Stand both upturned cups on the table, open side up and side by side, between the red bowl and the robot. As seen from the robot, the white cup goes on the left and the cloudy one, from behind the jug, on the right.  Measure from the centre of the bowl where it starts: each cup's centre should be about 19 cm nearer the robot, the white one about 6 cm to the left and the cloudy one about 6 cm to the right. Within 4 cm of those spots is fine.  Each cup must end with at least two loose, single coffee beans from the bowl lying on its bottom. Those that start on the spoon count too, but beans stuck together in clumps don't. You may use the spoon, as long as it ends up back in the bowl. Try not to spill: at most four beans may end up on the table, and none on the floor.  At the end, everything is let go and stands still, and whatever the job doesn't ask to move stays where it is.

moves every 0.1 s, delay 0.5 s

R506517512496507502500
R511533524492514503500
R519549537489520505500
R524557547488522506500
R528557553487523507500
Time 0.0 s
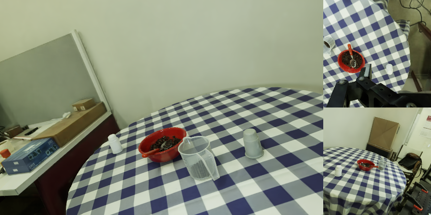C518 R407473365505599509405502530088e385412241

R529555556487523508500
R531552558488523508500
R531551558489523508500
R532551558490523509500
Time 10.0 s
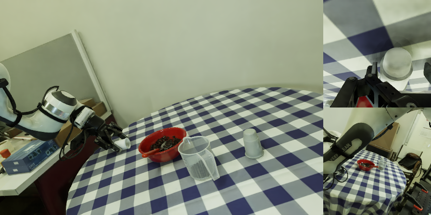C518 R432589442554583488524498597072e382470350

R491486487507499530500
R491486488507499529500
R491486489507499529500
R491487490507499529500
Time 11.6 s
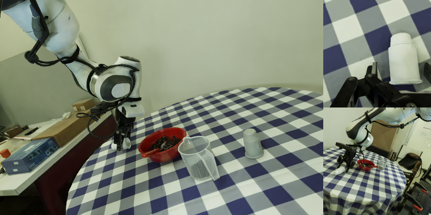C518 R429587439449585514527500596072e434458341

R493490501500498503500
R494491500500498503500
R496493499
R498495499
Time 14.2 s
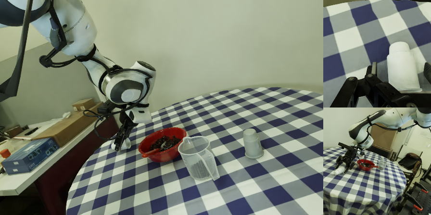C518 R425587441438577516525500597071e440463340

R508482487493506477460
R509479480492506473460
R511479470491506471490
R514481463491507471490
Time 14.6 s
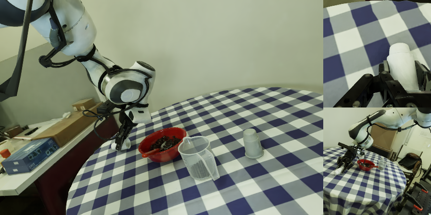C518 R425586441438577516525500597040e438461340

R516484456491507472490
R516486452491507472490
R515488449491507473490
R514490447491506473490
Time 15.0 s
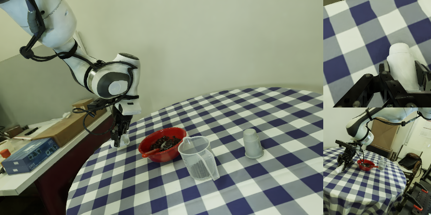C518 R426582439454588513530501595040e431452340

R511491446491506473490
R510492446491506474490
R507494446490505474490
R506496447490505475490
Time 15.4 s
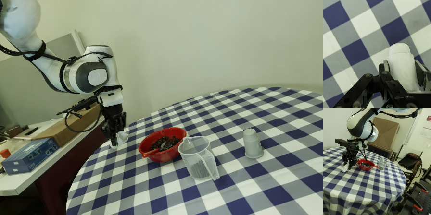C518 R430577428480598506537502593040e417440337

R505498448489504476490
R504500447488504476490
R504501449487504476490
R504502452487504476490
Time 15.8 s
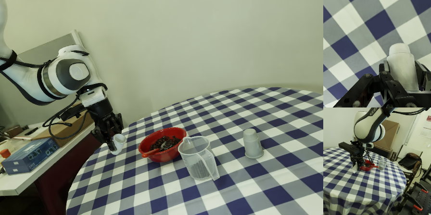C518 R435574410509599493546502589040e402431332

R504505457486504476490
R505509462485504476490
R506512471486503477490
R507513478486502477490
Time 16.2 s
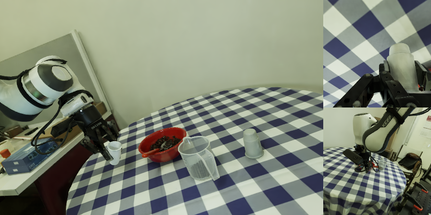C518 R436574396529594481551501586040e391429330

R508514487489500481490
R509514494492499485490
R509516499495497490490
R509516500496497493490
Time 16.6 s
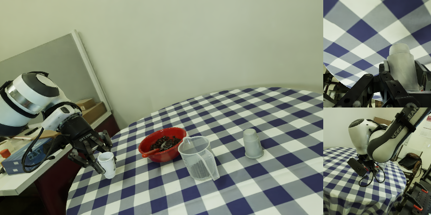C518 R434575378547581464559502581040e380432329

R507515504497496495490
R505514507498496497490
R503512510499496497490
R502510511499496498490e492514507
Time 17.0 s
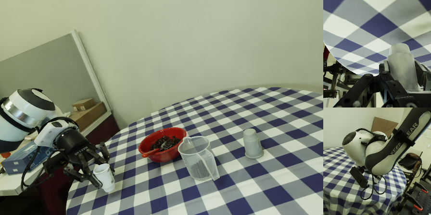C518 R435578371555570455562501578040e373437332

R501509511499496498490
R501509511499496499490
R501509511500496499490
R501508511500496499490
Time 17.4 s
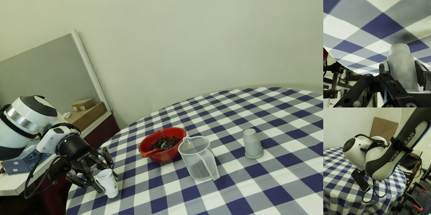C518 R436580369557568454563501578040e372440333

R501508510500497499490
R501507508500497500490
R501505505
R501502502
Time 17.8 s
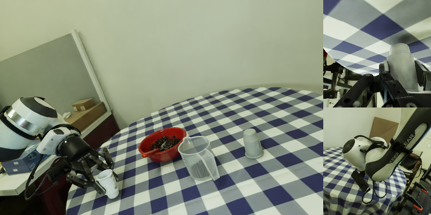C518 R436581369558568454562500578040e371441333

hold
hold
hold
R500499499500500501540
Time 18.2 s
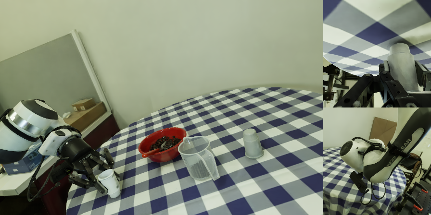C518 R436583372560567456560499580040e370443334

R500499499500500501540
R500499499500500500540
R500498498500500500537
R497475500500501500528
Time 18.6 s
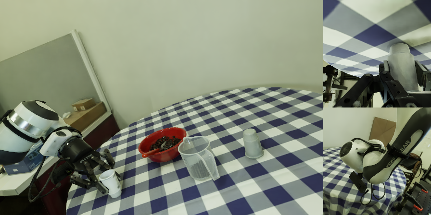C518 R437583372560567456560500580040e370444335

R494451502500501500519
R496430503500503501510
R497417501499506501500
R518426500499510502500
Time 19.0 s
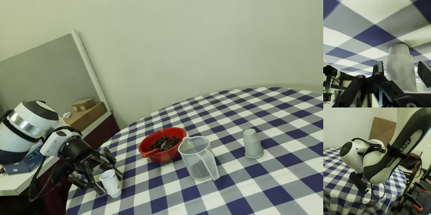C518 R437583372560567456559500581065e370443334

R539440499499512502500
R559459502499513502500
R570473505499513501500
R574484508499512501500
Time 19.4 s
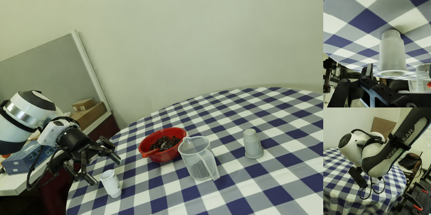C518 R437573376560567456560499580085e371439332

R574490510498511500500
R572497512498510499500
R571502514497510499500
R571506515497510499500
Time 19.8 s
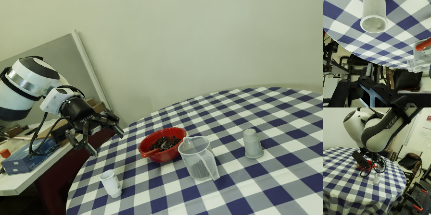C518 R451555377552570451569499572084e380431328

R572509516497510500500
R572513516497510500500
R571517516497511500500
R570522515497511501500
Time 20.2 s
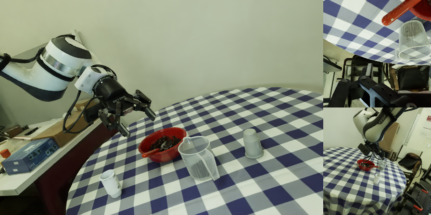C518 R475552380546572448576499565084e391434334

R569526515497511501500
R564532513497512502500
R559536512498512502500
R545541508498512502500
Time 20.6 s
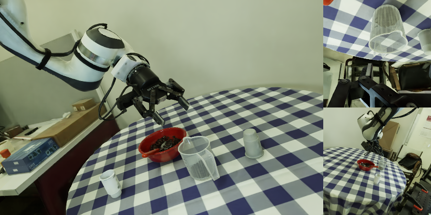C518 R496553382542572445581498559084e401443341

R532543505499512502500
R516534506498509501500
R504522508498506501500
R496511509499504500500
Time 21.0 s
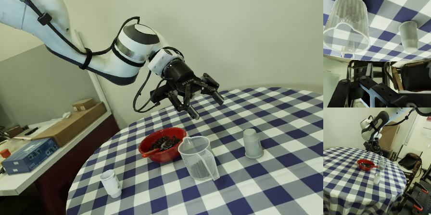C518 R520560384534573440588499548084e419460347

R492505509499503500500
R491502506500504500500
R491502503500504501500
R494503502500503500500
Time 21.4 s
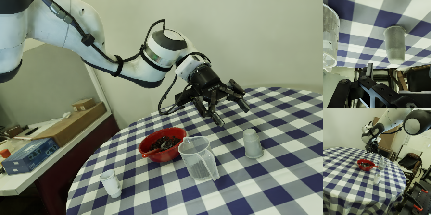C518 R530569383528572437591500541084e431474347

R497503501
R499503500
hold
hold
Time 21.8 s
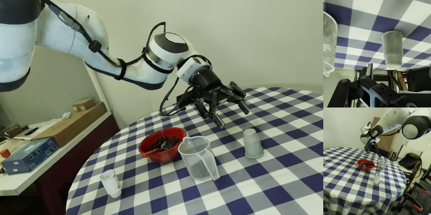C518 R529570384528572437591500541084e432478347

hold
hold
hold
R504506491
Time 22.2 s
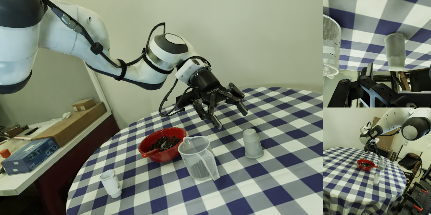C518 R528571385527572436592500539084e433479347

R508513482
R511521476
R513527473
R512527476
R510525479
R507519485
R505514489
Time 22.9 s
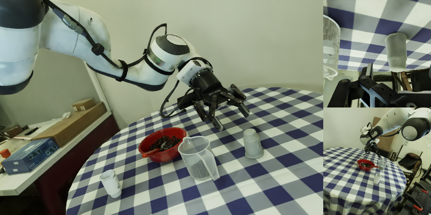C518 R529572383526572435592501538084e433480346

R503509493
R503506495
R502504497502499500460
R502503497502499500460
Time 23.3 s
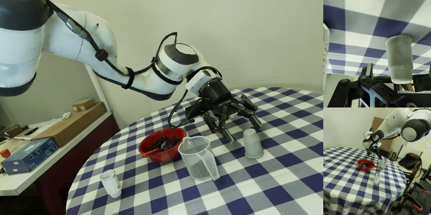C518 R532579376525571435593501537084e435481346

R502503498502498500460
R501502498502498500460
R501502499502498500460
R501502498502498500460
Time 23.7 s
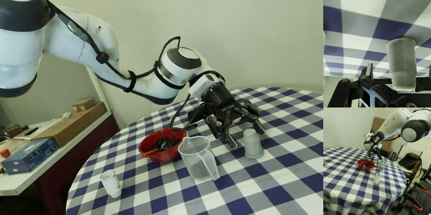C518 R533582374526571435593501538083e435481346

R501488498508498503460
R501475499514498506460
R502468498520498510460
R500462497524498513460
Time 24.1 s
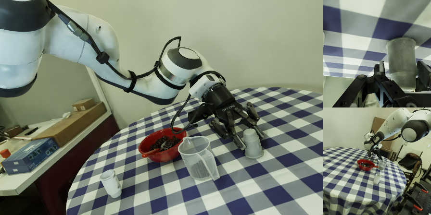C518 R533582374526572435593501538048e435481346

R499465496526498515490
R499470495527498515490
R499477494527497515490
R500482494526497515490
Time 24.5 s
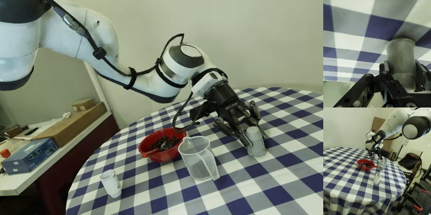C518 R537580374526578443592498539040e435474344

R500487494526496515490
R501489494526496514490
R501493493526496513490
R501495493526496513490
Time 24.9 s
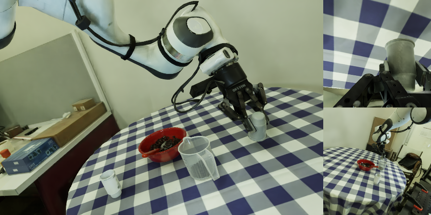C518 R540571374516593466592498540040e439458338

R499498492526496512490
R498500492526496512490
R496504491526496512490
R494506490526496512490
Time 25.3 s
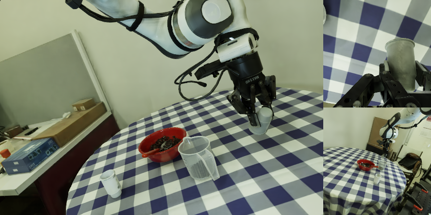C518 R542569373505599489591500541040e445449329

R492509490526496512490
R489510490525496513490
R487512490525496514490
R487515491525496514490
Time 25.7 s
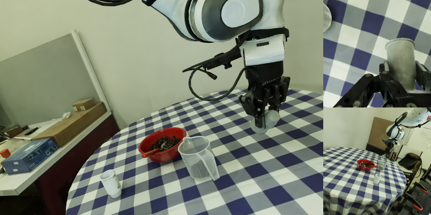C518 R543569371492598515591501542040e454446318

R488518492525496513490
R489521494525496513490
R492521496521496510490
R496520498517497508490
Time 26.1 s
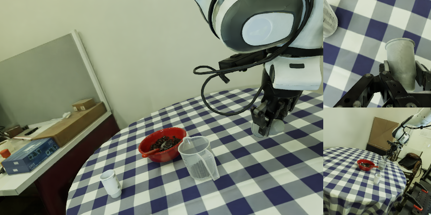C518 R541572368481590540590500544040e462446308

R498520500511498505490
R498521502507498503490
R499519503504498502490
R500516503503498502490
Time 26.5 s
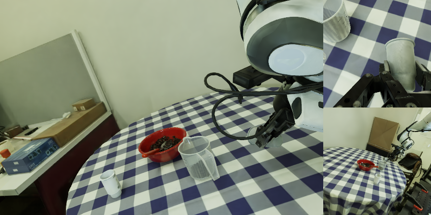C518 R537576364469575559589501545040e468450299

R502511502503498501490
R503508501502498501490
R504505500502498501532
R503504500502499501532
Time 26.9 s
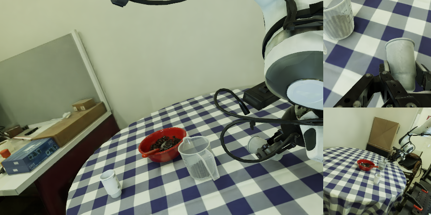C518 R534582363466567566589500546040e473456295

R503504499495499498532
R502503498488499494525
R503503498481499490516
R501501496475499488507
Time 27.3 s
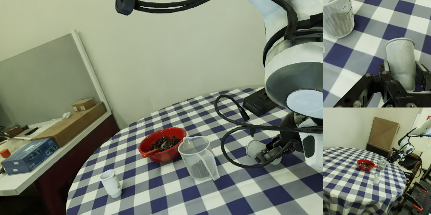C518 R534584364465567566589500546040e473458295

R497497495472499488500
R495494492472500487500
R495493488472500487500
R496494485472501487500
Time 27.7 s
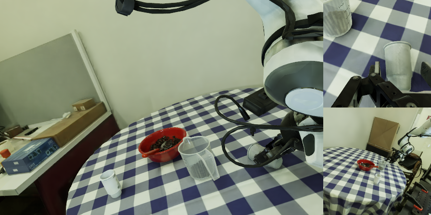C518 R536585364467570564588499547069e472457297

R497494484472501487500
R498495485473502486500
R498495486473502486500
R499495487474501486500
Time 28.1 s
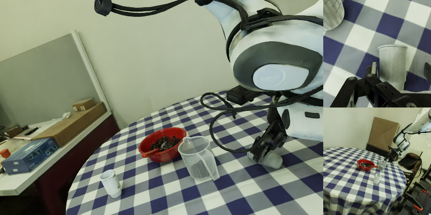C518 R536585366476586545588499548072e466453307

R500495487474501486500
R502495488474501485500
R504498488474501484500
R506501489474501484500
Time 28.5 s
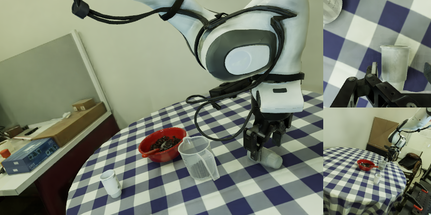C518 R536585365488597521587500549072e457449317

R507503490473501484500
R508503491473500484500
R510502492473500485500
R511501494473500485500
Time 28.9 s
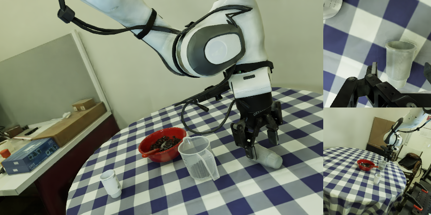C518 R535583364500600497588502548072e447449327

R513501495472500485500
R513501496472500484500
R514502498476500485500
R514503499479500487500
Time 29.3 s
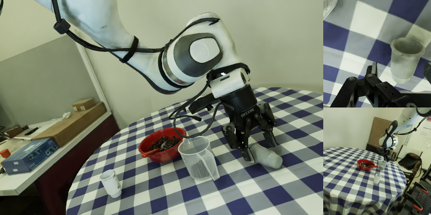C518 R534584362513596474588501548072e438454337

R514500499486500490500
R514496499490500493500
R513492499494500495500
R510489500495500496500
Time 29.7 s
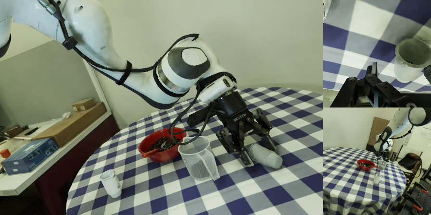C518 R533586361524585452588502547072e430464345

R508489500496500497500
R507490500496500497500
R505493500497500498500
R503497500
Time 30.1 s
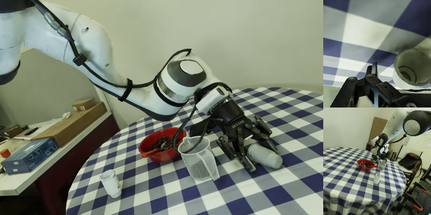C518 R535589360530576443588501547072e428474348

hold
hold
hold
hold
